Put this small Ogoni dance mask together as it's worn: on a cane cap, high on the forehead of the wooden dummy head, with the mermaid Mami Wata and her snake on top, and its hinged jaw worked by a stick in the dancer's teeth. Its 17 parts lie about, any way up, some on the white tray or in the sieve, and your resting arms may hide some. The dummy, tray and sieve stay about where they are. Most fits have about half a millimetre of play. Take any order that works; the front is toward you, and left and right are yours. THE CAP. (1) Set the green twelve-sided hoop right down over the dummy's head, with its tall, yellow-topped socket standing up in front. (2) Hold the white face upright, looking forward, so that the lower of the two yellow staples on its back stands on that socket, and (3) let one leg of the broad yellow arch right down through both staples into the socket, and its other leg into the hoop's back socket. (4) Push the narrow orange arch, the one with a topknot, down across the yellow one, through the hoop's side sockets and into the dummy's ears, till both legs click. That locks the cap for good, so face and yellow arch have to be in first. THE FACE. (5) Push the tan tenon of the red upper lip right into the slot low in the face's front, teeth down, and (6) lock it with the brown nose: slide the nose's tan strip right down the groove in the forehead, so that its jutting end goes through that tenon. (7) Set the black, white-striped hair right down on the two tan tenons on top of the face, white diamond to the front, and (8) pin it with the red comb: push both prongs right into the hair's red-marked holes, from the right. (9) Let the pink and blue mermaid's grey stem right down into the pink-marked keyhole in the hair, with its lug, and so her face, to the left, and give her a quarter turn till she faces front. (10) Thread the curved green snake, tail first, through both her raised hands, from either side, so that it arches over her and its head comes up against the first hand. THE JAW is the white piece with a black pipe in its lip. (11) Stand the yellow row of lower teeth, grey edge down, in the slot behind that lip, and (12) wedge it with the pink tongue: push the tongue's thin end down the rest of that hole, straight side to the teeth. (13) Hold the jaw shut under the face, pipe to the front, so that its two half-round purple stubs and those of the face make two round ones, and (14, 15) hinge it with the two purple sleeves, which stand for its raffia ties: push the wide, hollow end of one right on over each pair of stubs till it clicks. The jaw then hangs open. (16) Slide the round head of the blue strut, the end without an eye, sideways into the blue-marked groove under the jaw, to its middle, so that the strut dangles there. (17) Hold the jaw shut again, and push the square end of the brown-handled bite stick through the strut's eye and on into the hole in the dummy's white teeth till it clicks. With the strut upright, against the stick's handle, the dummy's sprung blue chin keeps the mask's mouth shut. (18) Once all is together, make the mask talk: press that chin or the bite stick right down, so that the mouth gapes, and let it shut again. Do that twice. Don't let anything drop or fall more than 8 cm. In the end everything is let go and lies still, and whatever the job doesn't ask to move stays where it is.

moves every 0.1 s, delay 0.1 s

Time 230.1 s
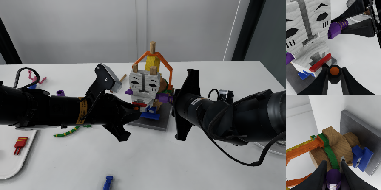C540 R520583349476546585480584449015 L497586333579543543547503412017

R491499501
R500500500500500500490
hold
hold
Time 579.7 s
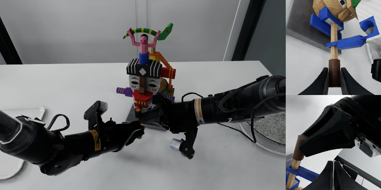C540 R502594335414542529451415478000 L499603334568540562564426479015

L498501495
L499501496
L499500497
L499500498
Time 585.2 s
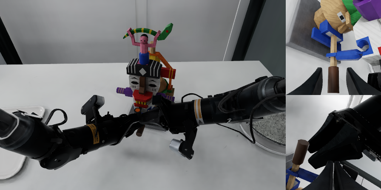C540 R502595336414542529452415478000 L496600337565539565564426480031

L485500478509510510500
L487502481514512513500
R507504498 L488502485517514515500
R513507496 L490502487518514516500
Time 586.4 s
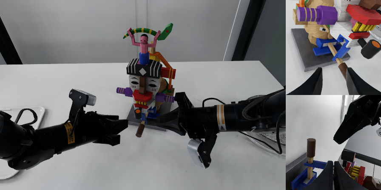C540 R513593331414538533461408506000 L488596336575529560566479428031

R511498500481512511500 L512501500520515511500
R511499500481512511500 L513501499520515511500
R511500500481513511540 L513502497519514510500
R511501500481513511540 L512503496519514510500
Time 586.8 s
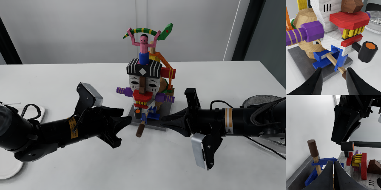C540 R515593329414536537475408530012 L491595339580524555556504417031

R512501500481513511539 L509505494513510507500
R512501500481512511519 L506506492506507505500
R512501500480512510505 L504506491501504502500
R511501500480512510500 L503507491499503502500
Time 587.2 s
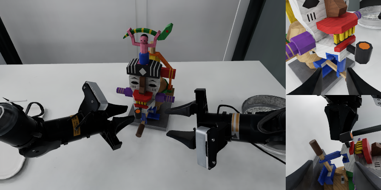C540 R518593327415534541491415552050 L492594339583522552549517415031

R511502499481513510500 L503507491499503501500
R512503499481513510500 L503507491499503501500
R512503500481513510500 L503506492
R512502500481513510500 L502505494
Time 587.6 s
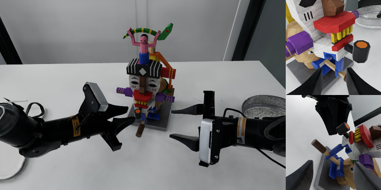C540 R520594325417534545506426568050 L493595339583522551548517414031

R511502499481513510500 L501504495
R511503499481514510500 L501503496
R509504500487510506500 L501501497
R509505501487510506500
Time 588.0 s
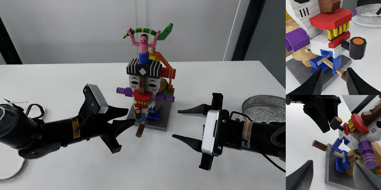C540 R522593324420534549526445580050 L493596338584523550547517413031

R510505501485511508500
R511504500483512510500
R511504500482513510500
R509504500482513511500
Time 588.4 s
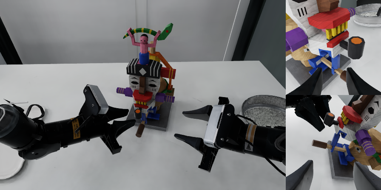C540 R523592323422534552538460583050 L493596337584523550547516413031

R508505501481512511500
R506504501487508508500
R504504501493505503500
R503504500497502500500
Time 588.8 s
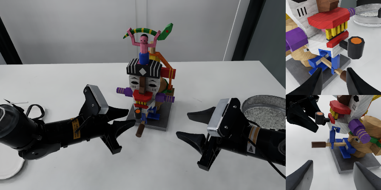C540 R524592322424534555551480583050 L493596337584523550547516413031

R502503500
R502504500
R502504500
R502503500
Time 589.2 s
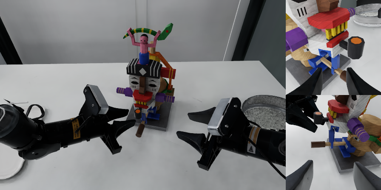C540 R524592323424534556552481583050 L493596337584523550547516413031

R501502500
hold
hold
hold
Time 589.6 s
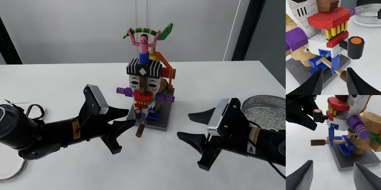C540 R525593323425535556553481583050 L493596337584523550547516413031

hold
L507503505498501502500
L514505508496501503500
L515506509495502504500
L514508510496501503500
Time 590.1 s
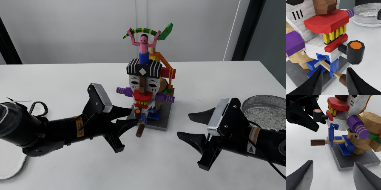C540 R525592323425535556553481583050 L496596339584525548545516412031

L511509509497500502500
L509508508
L508507509
L507506510
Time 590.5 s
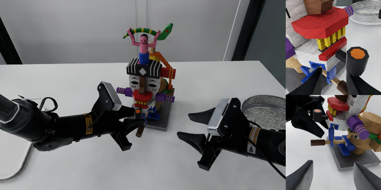C540 R525592323425535556553481583050 L499598340585527546543515411031

L505505510
L505505509
L504505509
L503504508
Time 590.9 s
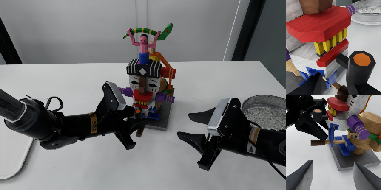C540 R525592323425535556553481583050 L502599341585527546543516411031

L501503507
L499503506
L499503506
L499503506
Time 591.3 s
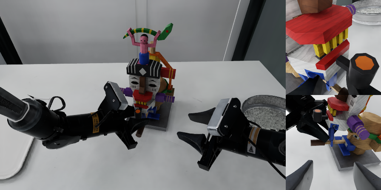C540 R525592323425535556553481583050 L502599341585527546543515411031

L499502504
L499501503
hold
L500500501500500500469
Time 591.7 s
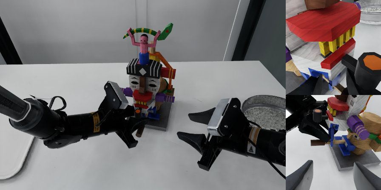C540 R525592323425535556553481583050 L502600343584528547544515412031

L500500500500500500469
L500500500500500500483
L500500500500500500488
L500500500500500500488
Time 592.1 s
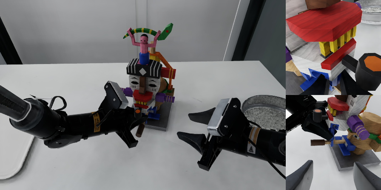C540 R525592323425535556553481583050 L502600343584528547545514412013

L500500500500500500488
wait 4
L499500498496500501490
L499500497491500503490
L499501495488500504490
L499501494486501505490
L499502493486501505490
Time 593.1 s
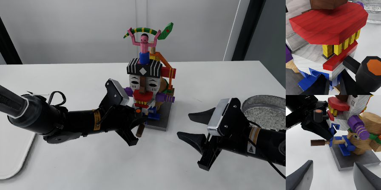C540 R525592323425535556553481583050 L502600342583534545545507411013

L498501493486501504490
L498501495490500503490
L498502498494500502490
L500500500500500500490
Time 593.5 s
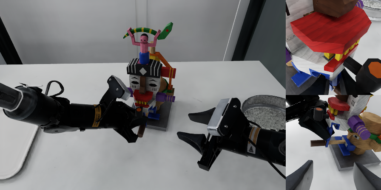C540 R525592323425535556553481583050 L502599340582542539544497410013

L500500500500500500490
hold
hold
hold
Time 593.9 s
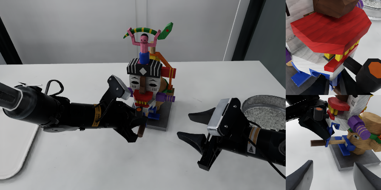C540 R525592323425535556553481583050 L502599340582542539544497410013

L500500500499500500517
L499500499499500500517
L493500496500500500512
L487500493
L481500489
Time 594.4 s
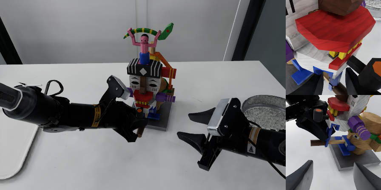C540 R525592323425535556553481583050 L501600340582543539545495411029

L478497486501501500500
L485496489
L497494487501502501500
L505492485500502501500
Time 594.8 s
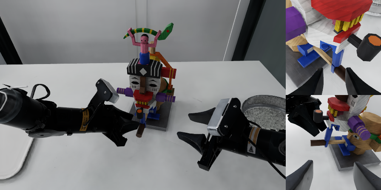C540 R525592323425535556553481583050 L495600337581543540546495412029

L507493484499501502500
L507495484
L504498487
L503501492498500501471
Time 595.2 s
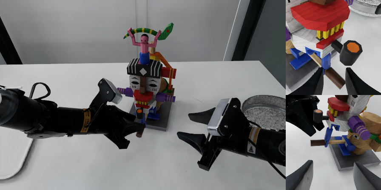C540 R525592323425535556553481583050 L498598333581545538545495411029

L503504496498500501471
L504506497498500501486
L505507498
L505505499
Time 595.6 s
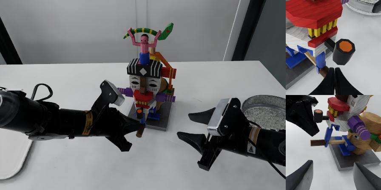C540 R525592323425535556553481583050 L498599332580546538546493411000

L503503500
hold
hold
hold
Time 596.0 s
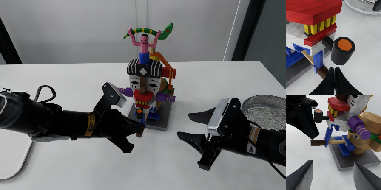C540 R525592323425535556553481583050 L499600332580546538546492412000

L501503500
L501507500
L501509500
L501510499
L501508499
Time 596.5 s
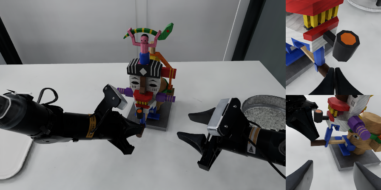C540 R525592323425535556553481583050 L499603333579547538546493412000

L502507498
L501508497
L500511497
L500513496
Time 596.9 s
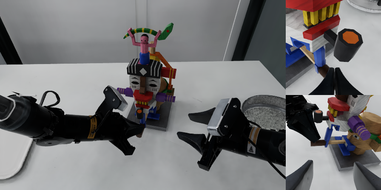C540 R525592323425535556553481583050 L500603333581545539546494411000

L499513496
L499512496
L498510495
L498510495
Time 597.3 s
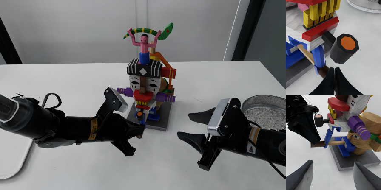C540 R525592323425535556553481583050 L500604334581544539546494411000

L498509495
L498509495
L498509496
L498508496
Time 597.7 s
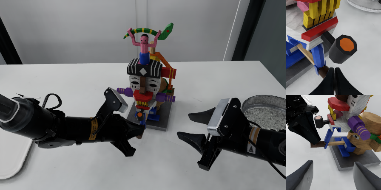C540 R525592323425535556553481583050 L500604334581544539546494411000

L498507496
L498505496
L498504497
L499504497
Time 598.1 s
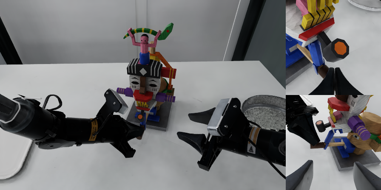C540 R525592323425535556553481583050 L500605333581545538546493411000

L499503498
L499502499
L499502499
hold
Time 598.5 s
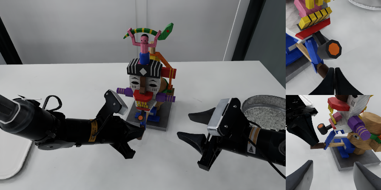C540 R525592323425535556553481583050 L500606333581545538546493411000

hold
L500504500
L500506500
L500505500
L500504500
L499504500
L499504500
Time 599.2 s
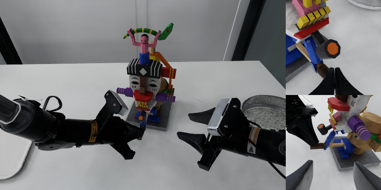C540 R525592323425535556553481583050 L500606333581545538545494411000

L499504500
L499504500
L499504500
L499504500
L499501500
L499499500
L499496500
L499493500
L499490500
L500488501
L500486501
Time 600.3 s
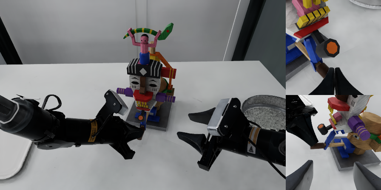C540 R525592323425535556553481583050 L499605332580547537545493411000

L500485502
L501482503
L502480504502499498500
L503480504502499497500
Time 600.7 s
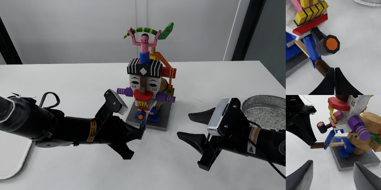C540 R525592323425535556553481583050 L499605331579549536545493411000

L503482505503499497500
L503484505503499497500
L503485505503500497500
L503488505503500497500
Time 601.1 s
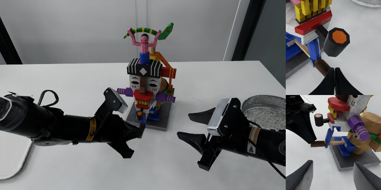C540 R525592323425535556553481583050 L499604331579549537546493411000

L503491505503500497500
L503495505503500497500
L503497505502499497500
L503500505502499496500
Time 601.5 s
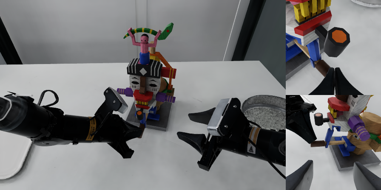C540 R525592323425535556553481583050 L499604331579549537545494411000

L503502504501499497500
L502504504
L502505504
L502506504
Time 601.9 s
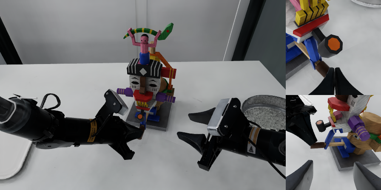C540 R525592323425535556553481583050 L499605332580547537545494411000

L501506504
L501505503
L500505503
L499505502
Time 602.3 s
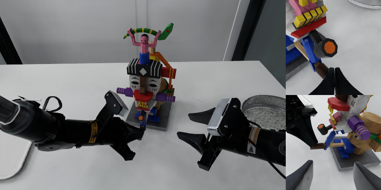C540 R525592323425535556553481583050 L500606332581545538545494411000

L499505502
L499505502
L499505502
L499505502
L499505502
L499496502
L499487502
L494480500
L491475498
